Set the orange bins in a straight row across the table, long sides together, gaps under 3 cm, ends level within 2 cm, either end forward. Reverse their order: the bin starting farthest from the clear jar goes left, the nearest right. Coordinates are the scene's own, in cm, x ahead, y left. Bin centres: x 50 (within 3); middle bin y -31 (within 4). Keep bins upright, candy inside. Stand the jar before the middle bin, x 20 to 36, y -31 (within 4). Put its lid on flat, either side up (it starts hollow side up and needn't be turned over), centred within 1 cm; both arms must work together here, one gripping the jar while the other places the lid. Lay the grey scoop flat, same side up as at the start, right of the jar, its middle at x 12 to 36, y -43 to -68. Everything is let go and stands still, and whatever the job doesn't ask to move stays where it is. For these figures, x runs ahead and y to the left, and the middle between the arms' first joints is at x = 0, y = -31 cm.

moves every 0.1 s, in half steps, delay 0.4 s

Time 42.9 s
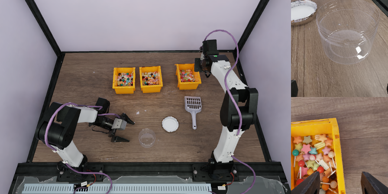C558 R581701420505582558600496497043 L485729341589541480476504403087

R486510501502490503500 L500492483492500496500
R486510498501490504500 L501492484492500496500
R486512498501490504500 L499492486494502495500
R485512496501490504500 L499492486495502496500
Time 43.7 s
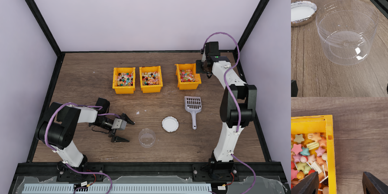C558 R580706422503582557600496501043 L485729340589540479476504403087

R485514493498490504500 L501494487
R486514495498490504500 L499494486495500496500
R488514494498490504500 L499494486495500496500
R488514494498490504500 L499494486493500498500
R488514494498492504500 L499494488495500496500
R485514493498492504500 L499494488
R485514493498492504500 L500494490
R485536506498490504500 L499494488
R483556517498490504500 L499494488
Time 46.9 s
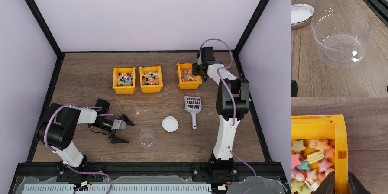C558 R579721430500582557600498503010 L485728339590538478476502403087

R488516494498492501491
R488516494498492501491
R488516494497492500491
R490516493497494500491
R493516490496494498491
R493516490496496498491
R496516491496496498491
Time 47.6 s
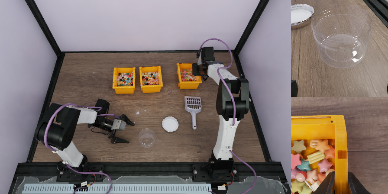C558 R578721430498582558600499505010 L485728339590538478476502403087

R496516491496496498491
R496516491496496498491
R496516491494496499491
R496516488494498499491
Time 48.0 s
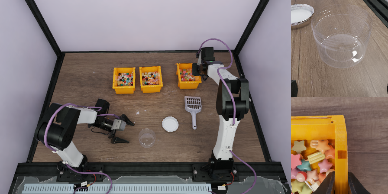C558 R578721430498581558600499506010 L485728339590538478476502403087

R477514492
R458510493497500500491
R429506490
R402502485500502500491
R396502469
R404504454498508501491
R424502444496512498491
R437500437495512496491
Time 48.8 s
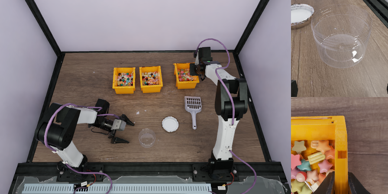C558 R567721431496580559600499508010 L485728339590538478476502403087

R449500443492508496491
R457500447492506496491
R468500456490504497491
R474500457490504497491
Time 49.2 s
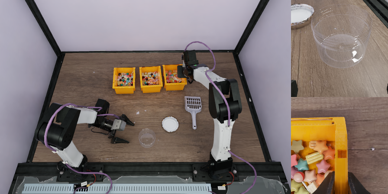C558 R554721427496579561600500506010 L485728339590538478476502403087

R483500460490502497491
R491502464490502497491
R497502465490500497526
R498500467490500497526
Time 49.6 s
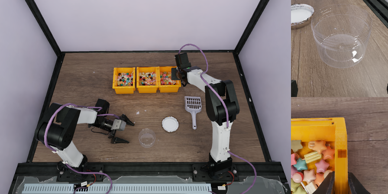C558 R548721424498579562600500504010 L485728339590538478476502403087

R498500470490500497522
R499484481
R502480489
R503478490
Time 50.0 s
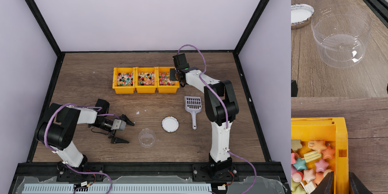C558 R547723421499580560600499504034 L485728339590538478476502403087

R501478492
R501478492
R501478492
R501478492
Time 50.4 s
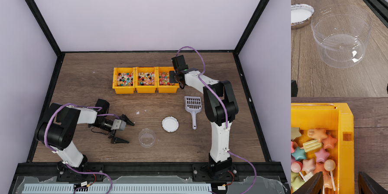C558 R547724420499581558600498504034 L485728339590538478476502403087

R501478492
R501476492
R502474496
R502474499
R501478502
R502480503
R502480503
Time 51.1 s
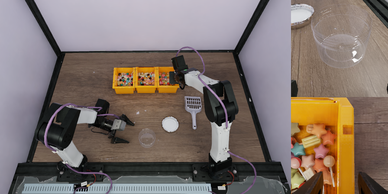C558 R547724419499582557600498505034 L485728339590538478476502403087

R502480503
R502480503
R502480503
R501482504
R501486504
R501492502
R501494502
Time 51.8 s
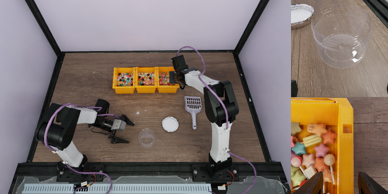C558 R547723419499582557600498504035 L485728339590538478476502403087

R500494503
R500492503
R500494503
R500494503
R500492503
R500492503
R500494503
R500492503
R500472497 L515504497
R500454493 L530510493
R500412483 L543514491
R498374477 L549514499
R497366452503490500500 L537508513507496500500
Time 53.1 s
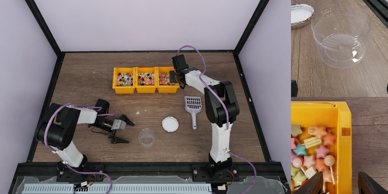C558 R547722419499582557600498504035 L485728338590538478476501403087

R498376430503478500500 L522506524508494501500
R502440384495456496500 L509506526508494504500
R501502356488436494500 L504510522508494504500
R497552336480422490500 L501510519506496505500
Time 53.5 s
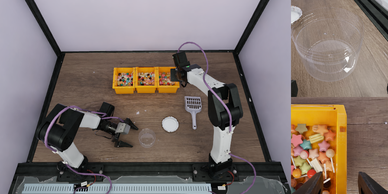C558 R547708415499581558600498505035 L491729333589537474473498404087

R492562340481416491500 L501510519508496504500
R487550346485412493500 L502512516506496505500
R490542347488410497500 L502512516506496505500
R489544349489410498500 L502512516506496505500
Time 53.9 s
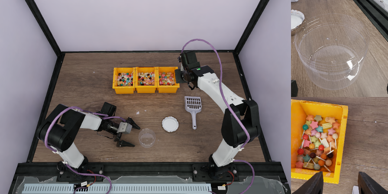C558 R549699396489582556597496525035 L492729335590536475474499404087

R487552346486410498500 L502512516508496504500
R476576379486424498500 L502512516508496504500
R466592413486440501500 L501512514506496505500
R465584456490460503500 L500512510504498505500
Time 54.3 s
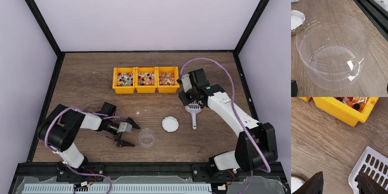C558 R549705371471586543576494564035 L492729335590536475474499403087

R465566486494474505500 L499512508504498505500
R469536508499484508500 L499510508504498505500
R474522512500488507500 L499512508504498505500
R479516505499490508500 L500510510504498505500
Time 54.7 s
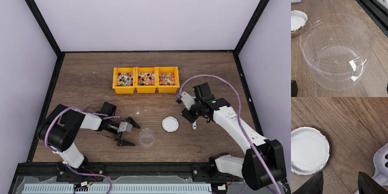C558 R549715359465589529559497580035 L492729336590536476475500403087

R483516500496492508500 L499512508504498505500
R483518497495492506500 L499512508504498505500
R485518496495492506500 L499510508504498505500
R486520495494492505500 L499512508504498505500
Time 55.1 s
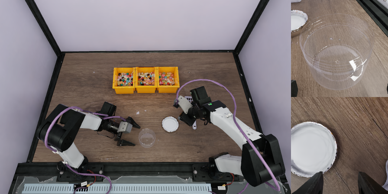C558 R547717360463588530556495583035 L492729336590536476475500403087

R486520495492492506500 L499512508504498505500
R485520493492492506500 L499512508504498505500
R485518493492492506500 L499510508504498505500
R486520495492492506500 L499510508504498505500
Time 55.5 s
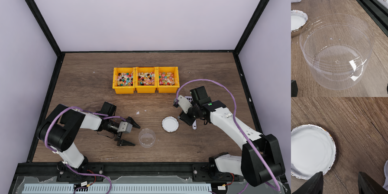C558 R546717360463588530556495583035 L492729336590536476475500403087

R486520495492492506500 L499510508
R486520495492492506500 L500508507
R486518495492494506500 L500508507
R486518495492494506500 L500508507
R489516495494494505500 L500508507
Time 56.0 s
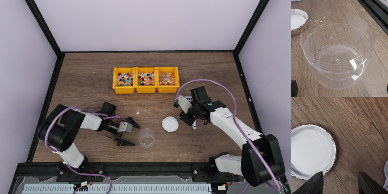C558 R546717360463588530556495583035 L492729336590537477475500403087

R490512497496496505500 L500508507
R490512497496496505500 L500508507
R490512497495496504500 L500506507
R492510496495496504500 L500504507
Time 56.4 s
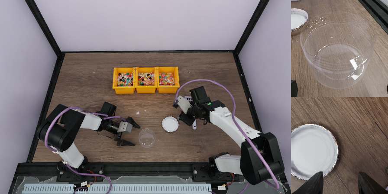C558 R546718360462588528555497583035 L492729336590537477475500403087

R493510498495496504500 L502500506
R490510497495496504500 L502498506
R490510497495496504500 L502498506
R493510498495496504500 L502498506
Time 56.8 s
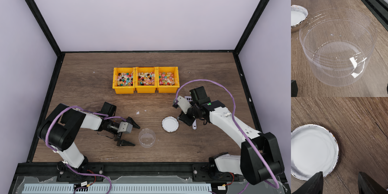C558 R546718360462588528555497584035 L492730336589538477475499403087

R493510498495496504500 L502498506
R490510497495496504500 L502498506
R490510497495496504500 L502496506
R492510499495496504500 L502496506
R484528505495496504500 L518500504
R475546510495496504500 L534502502
R477544509498496504500 L533502501
R475546510 L533502498
R477536516 L529502499
R479530518 L523504498
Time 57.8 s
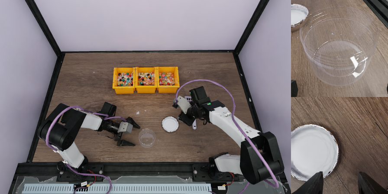C558 R544721361462588527554498584035 L494731336589539477474501403087

R482532513 L523506491
R484530512 L520506493
R484530509 L520506490
R488526507 L514506492
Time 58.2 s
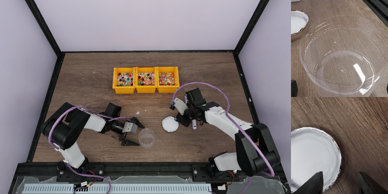C558 R542726362461588527552497585035 L499731336589538477474503404087

R492524506 L512506493
R492524506 L511506492
R492528506 L513506491
R491532504494504499500 L515506489
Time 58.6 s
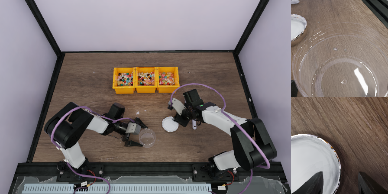C558 R540728363460587527552497585035 L502731335589538477474503403087

R492526503 L511506492
R495520504 L505506494
R497514502 L499504496
R500512503 L498504497
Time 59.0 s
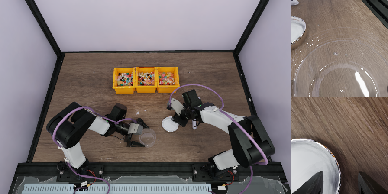C558 R539731364460587527552498585035 L505731335589538477474502403087

R498514501 L496504495
R498514501 L496504495
R500514500 L496504495
R500514500 L496504495
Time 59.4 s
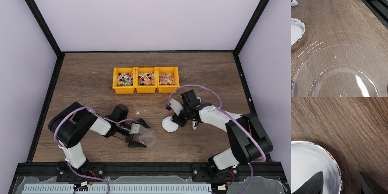C558 R539731364460588527552498585035 L506731335589538477475502403087

R500514500 L496504495
R500514500 L496504495
R500514500 L496504495
R500514500 L496504495
R499512498 L498504494
R500508500
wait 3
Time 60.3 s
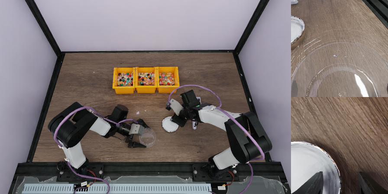C558 R539733364460588526553499585035 L505732334589539478475501403087

hold
R500502497498500501466 L500500500500500500483
R500502497498500501466 L500500500500500500483
R499500498500500500481 L500500500500500500489
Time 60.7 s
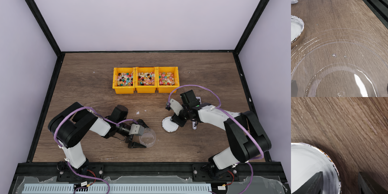C558 R539733365460588527553498585035 L505732334590539478476501403087

L500500500500500500489
L500500500500500500489
hold
hold
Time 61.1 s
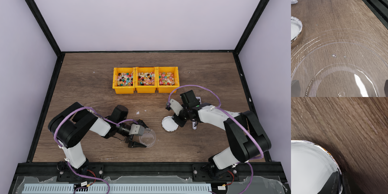C558 R539733364460588527554499584004 L505732334590539478476501403082

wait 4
R502484499 L499486506
R502466499 L499472513
R498434497 L498462534500488500490
R492400496500498500497 L497452554500474500490
R475372496504496502497 L500454572503462498490
R465366489502494503497 L500462582503452498490
R459384471498494501497 L501472583505448496490
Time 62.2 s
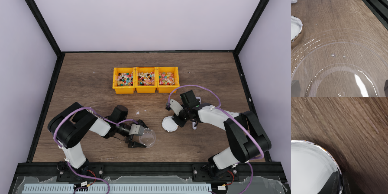C558 R539732363461589525554500584004 L505732334589540477476499403082

R459400461494496499497 L497480581505446496490
R454432457493496498497 L498480586506444495490
R449456458 L498482588508444494490
R450486462496500498497 L499496580508454494490
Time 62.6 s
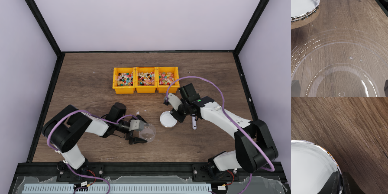C558 R533714364458587527550497587004 L504729342591541493493498400082

R452502468499502498497 L496510570506464495490
R463506483 L497518554505476496490
R468510494 L498512541506486495490
R484508505501506502497 L500502530506490495490
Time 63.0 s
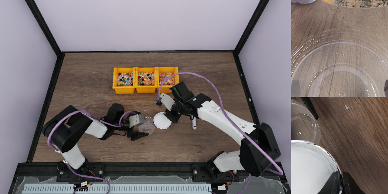C558 R523709356458588522545499589004 L503729352590541515517499401082

R491504509 L498500524503492498490
R497498510 L495500521503492500490
R497496510 L494500519501492502490
R499496508 L494500519501492502490
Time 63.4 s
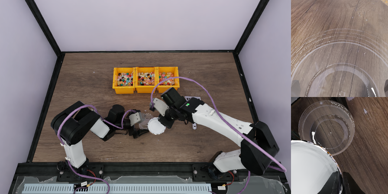C558 R518711352459589522544499590004 L503732356589539522523500403082

R499496508 L494500519500494500490
R500496507 L494500519500494500490
R499496508 L494500519500494500490
R499496508 L496500518500494500490
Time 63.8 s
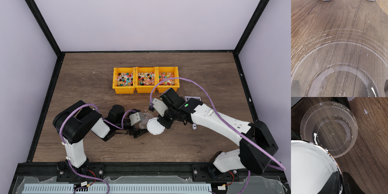C558 R518711353459588522545499589004 L503732357589539522524501403082

R500496507 L493500518501494502490
R499496508 L495500516
R499496508 L496500515
R499496508 L496500515
R499496508 L496500515
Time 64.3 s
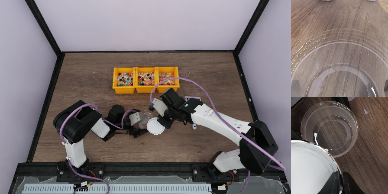C558 R518711353459588522545499589004 L503732357589539523524501403082

R500496507 L496500515
R499496506 L496500515
R499496506 L497500512
R499496506 L498500511
R499496506 L500500507
R499496506 L501500504
R499496506 L501500504
R499496506 L501500504
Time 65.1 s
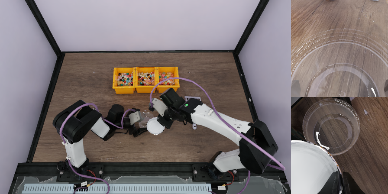C558 R518711353459588522546499589004 L503732358589539524526501403082

R499496506 L501500504
R501496504 L501498504
R500496503
R498496501
R498496501
R498496501
R498496501
R498496501
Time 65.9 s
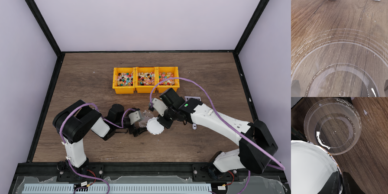C558 R518711353459588522546499589004 L503732359589539525526501404082

R498496501
R486504525
R473512547
R473510547
R469502552505498504497
R468492548508496507497
R467490546508496507497
R467492544506496505497
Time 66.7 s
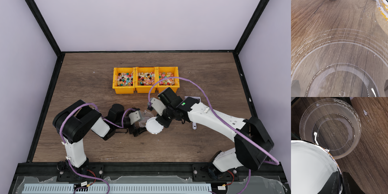C558 R516715357461590521547500588004 L503732359589539525526501404082

R470492534505494504497
R472490530505494504497
R477488526505494504497
R483488520504494505497
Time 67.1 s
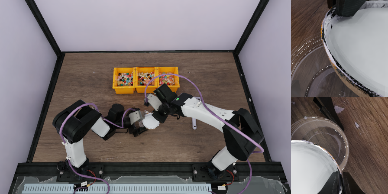C558 R512716362461589522548499588004 L503732359589539524526501404082

R486492518504494505497
R487496517504494505497
R485500516504494505497
R485500513504494505497
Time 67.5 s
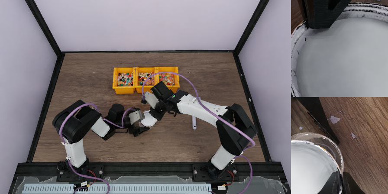C558 R509717366460589522548499588004 L503732359589540524526501404082

R488500511504494502497
R490500507503494500497
R495498506
R495500504
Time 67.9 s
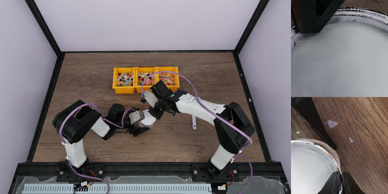C558 R508718367459588523548499588004 L503732359588540525526501404082

R495500504
R495500504
R497500502
R497500502
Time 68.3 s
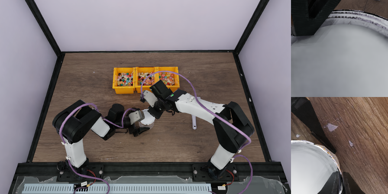C558 R508718368459588523548499588004 L503732359588540525526501404082

R498500504
R497500502
R497498502
R497498502
R497498502
R497500502
R497500502502494499524
R497500502502496499524
R497498502502496499519
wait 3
R498484501
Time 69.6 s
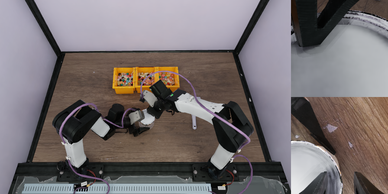C558 R508718368459588523547499588026 L503732359588540525526501404082

R500470500
R502450499 L500500500500500500514
R506436495 L500500500500500500507
R539432482499498498513 L500500500500500500506
R572432467497498500513
R595440458497500500519 L490496493
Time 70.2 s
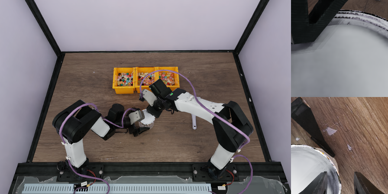C558 R507715369458588524546498589026 L503732359588540525526501404082

R598450451498498501511 L476492488
R576476447494496499510 L454486481
R554498448490492497500 L439480478
R531506460489492498500 L430466469500506497500
